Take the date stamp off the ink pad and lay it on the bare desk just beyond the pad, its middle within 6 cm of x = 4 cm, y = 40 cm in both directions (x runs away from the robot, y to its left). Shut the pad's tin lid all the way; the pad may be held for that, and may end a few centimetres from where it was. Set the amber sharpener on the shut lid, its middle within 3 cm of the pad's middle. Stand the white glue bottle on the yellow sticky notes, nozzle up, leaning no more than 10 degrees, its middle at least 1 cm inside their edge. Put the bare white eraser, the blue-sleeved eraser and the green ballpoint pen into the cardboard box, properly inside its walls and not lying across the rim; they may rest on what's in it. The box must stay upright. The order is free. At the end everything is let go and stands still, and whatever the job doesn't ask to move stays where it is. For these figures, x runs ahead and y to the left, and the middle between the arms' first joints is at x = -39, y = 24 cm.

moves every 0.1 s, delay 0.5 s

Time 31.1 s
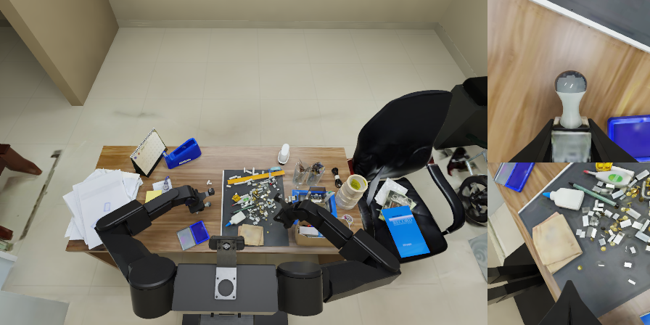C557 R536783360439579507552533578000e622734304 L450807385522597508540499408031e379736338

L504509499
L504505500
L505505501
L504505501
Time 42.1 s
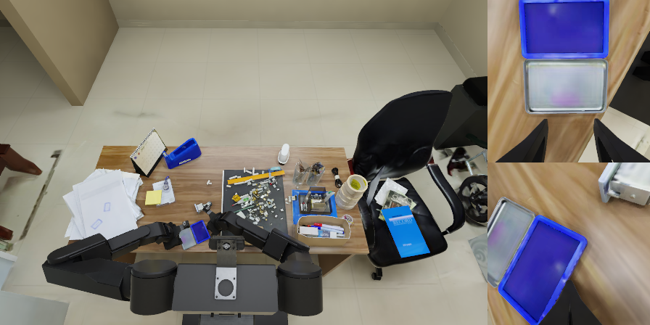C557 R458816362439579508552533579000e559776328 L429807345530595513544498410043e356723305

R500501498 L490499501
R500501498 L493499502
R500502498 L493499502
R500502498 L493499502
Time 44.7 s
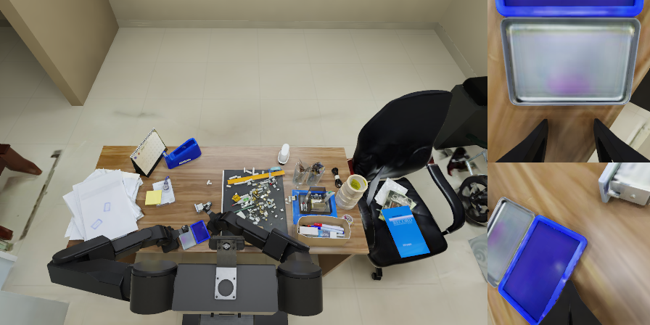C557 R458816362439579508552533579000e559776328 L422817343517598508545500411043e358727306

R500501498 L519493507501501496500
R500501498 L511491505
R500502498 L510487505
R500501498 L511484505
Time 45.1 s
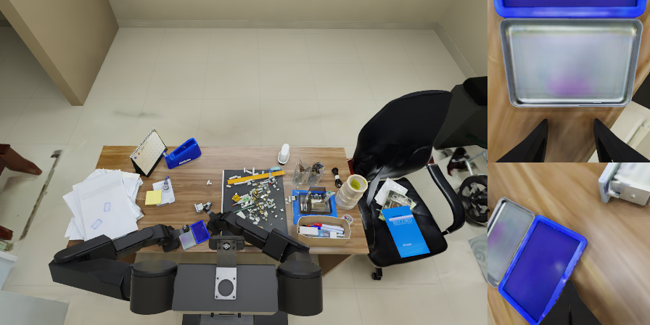C557 R458816362439579508552533579000e559776328 L423817344516598508545500410043e358728306

R500501498 L514480506502502497500
R500501498 L515477507503502497500
R500502498 L517475508503502497500
R500502498 L518475508502502496500
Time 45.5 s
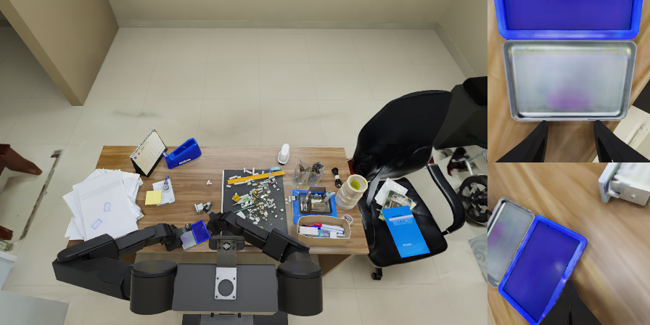C557 R458816362439579508552533579000e559776328 L426817345517598508545499411043e359730308

R500501498 L514480506503502495500
R500502498 L507486504504501495500
R500502498 L499492498504501494500
R500502498 L495495496504501493500
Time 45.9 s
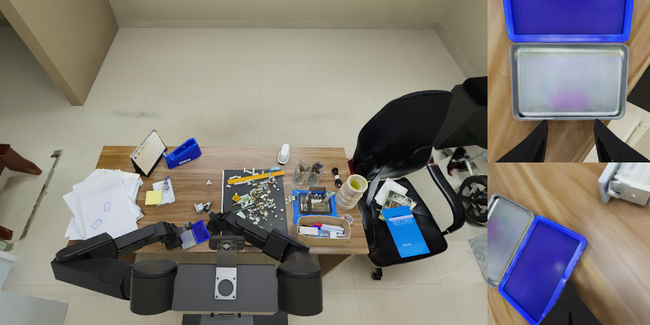C557 R458816362439579508552533579000e559776328 L426813345516598507545499411043e358728308

R500502498 L493498493502500495500
R500502498 L494500492501500496500
R500501498 L497499495502501496500
R500502498 L496500496502500497500
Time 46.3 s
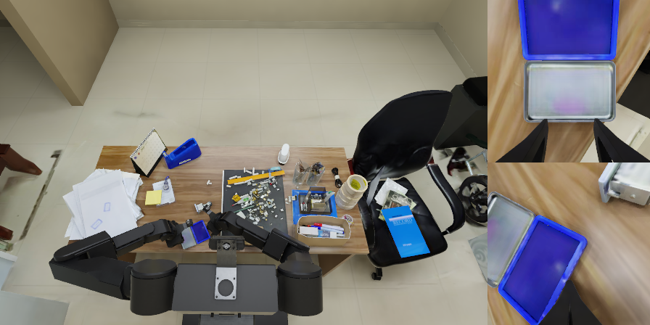C557 R458816362439579508552533579000e559776328 L429808347522597510545499411043e358726307

R500501498 L495501496502500496500
R500502498 L494501496501500496500
R500502498 L494502498
R500502498 L497501500
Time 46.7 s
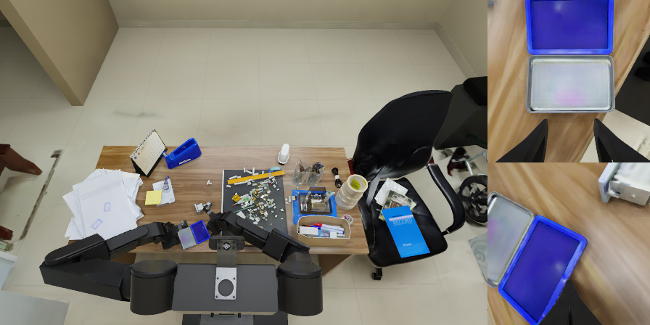C557 R458816362439579508552533579000e559776328 L427807346530594514544500410043e355722304

R500502498
R500501498 L502500500
R500502498 L502500500
R500502498 L502500500
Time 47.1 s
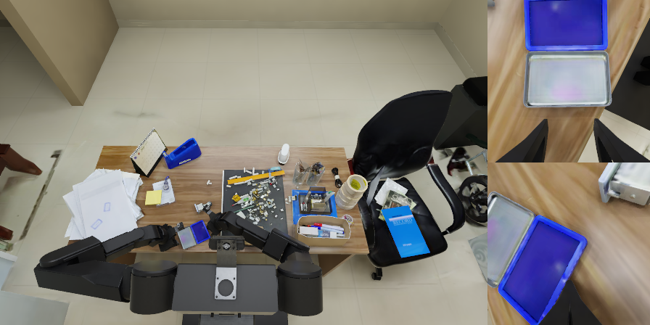C557 R458816362439579508552533579000e559776328 L425807344535592516544499410043e354719301

R500501498 L502500500
R500502498 L502500500
R500501498 L502500500
R500501498 L502500500
R500501498
R500501498
R500501498
R500501498 L500504500502500496500
R500501498 L500508499504500492500
R500502498 L494516497505500490500
R500502498 L491520496506499488500
R500502498 L488522497505498490500
R500502498 L489523496503499492500
R500502498 L496517498501500495500
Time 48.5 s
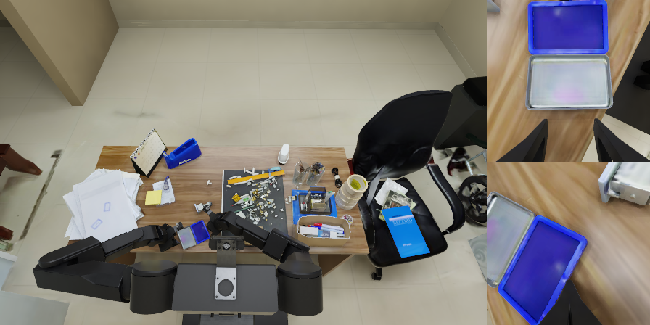C557 R458816362439579508552533579000e559776328 L426807345538591518544499410043e354719301

R500501498 L500512499
R500502498 L511505501
R500502498 L515502501
R500501498 L513498503
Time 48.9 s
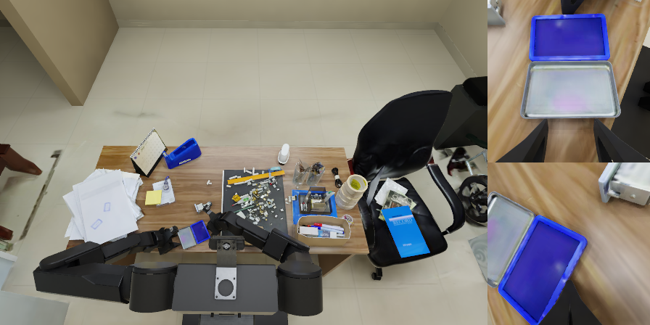C557 R458816362439579508552533579000e559776328 L426811346555579527544500410043e354721299

R500502498 L512494503
R500502498 L512489503
R500501498 L514484504501501499500
R500502498 L515480507501501501500
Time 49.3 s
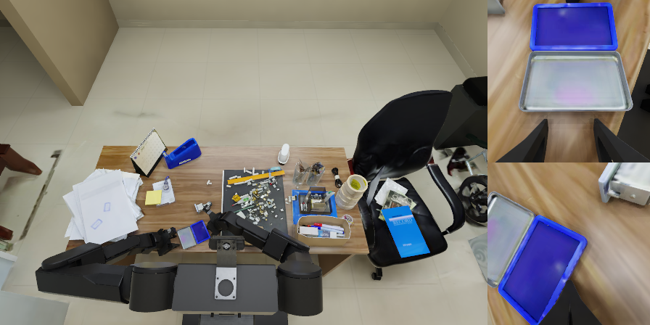C557 R458816362439579508552533579000e559776328 L425815346557577528545500410043e354723299

R500502498 L516477509500501502500
R500502498 L522472513501501502500
R500501498 L526470516502502502500
R500502498 L528472517503502499500
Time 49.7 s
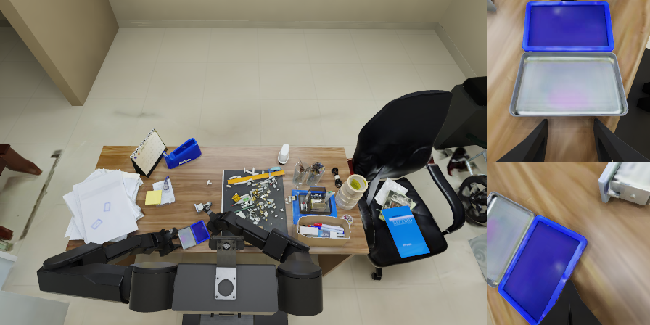C557 R458816362439579508552533579000e559776328 L426816345556579526545498411043e355723300

R500502498 L529474518504502497500
R500502498 L527480515504502496500
R500502497 L519488507502502497500
R500501498 L508494501
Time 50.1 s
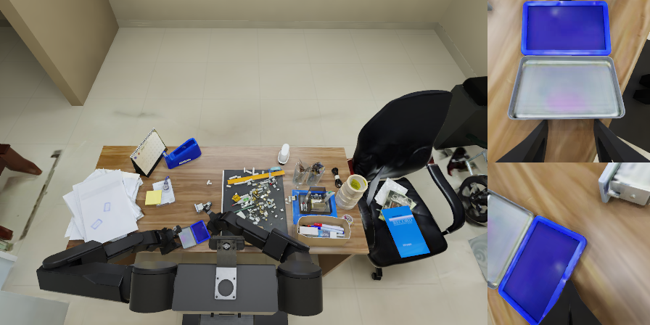C557 R458816362439579508552533579000e559776328 L427812345548585522545497411043e355723301

R500502498 L507495502
R500502497 L507495502
R500501498 L507495502
R500501498 L506495502
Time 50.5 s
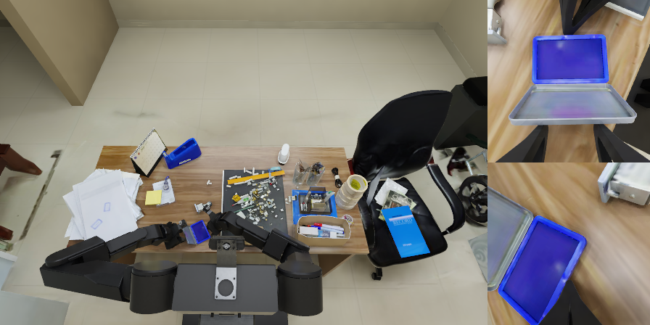C557 R458816362439579508552533579000e559776328 L433807349548585523545499411043e355723303

R500502498 L505497501
R500501498 L503499500
R500502498
R500501498
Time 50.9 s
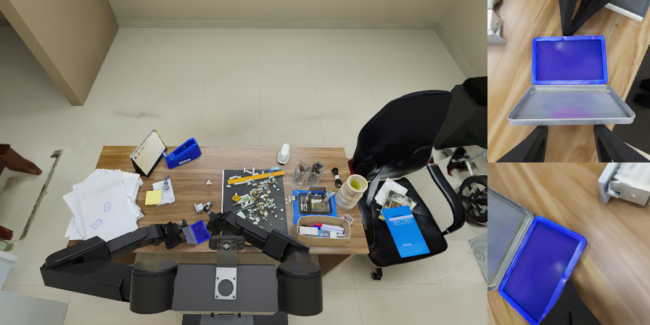C557 R458816362439579508552533579000e559776328 L434806349548585523545499411043e355723303

R500502498
R500501498
R500501498 L506499504
R500502498 L513498507
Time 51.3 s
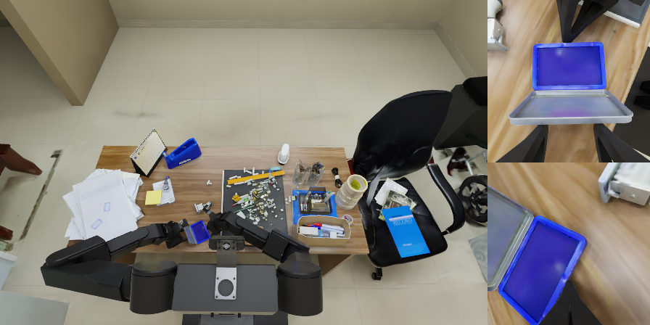C557 R458816362439579508552533579000e559776328 L435805350549584523544499410043e356724303

R500502498 L523499511
R500501498 L528501513
R500502498 L527506513
R500501498 L521510512
R500501498 L510513509
R500502498 L501516508
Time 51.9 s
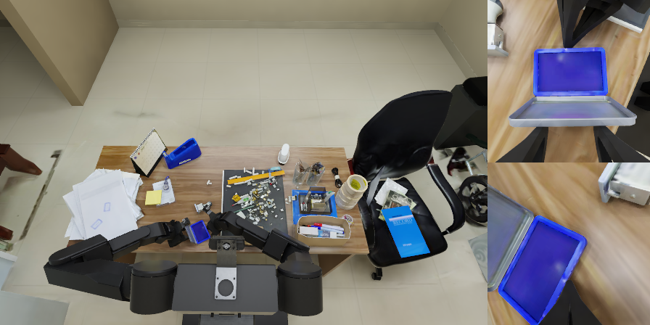C557 R458816362439579508552533579000e559776328 L438805351548585523545499410043e357726305

R500502498 L498517506
R500501498 L498517505
R500501498 L498515504
R500501498 L497514502
